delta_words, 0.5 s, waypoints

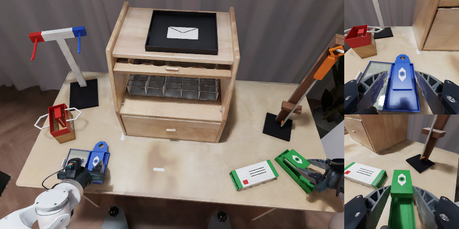R 470 752 290, -44 62 64, 83 0 56, 50. L -295 759 301, 4 61 79, 100 0 -5, 65. Camera 821, 0 83 56, 100 0 0

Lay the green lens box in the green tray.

R left 3 down 16 away 9 tipaway 0 close 11 L right 0 open 1
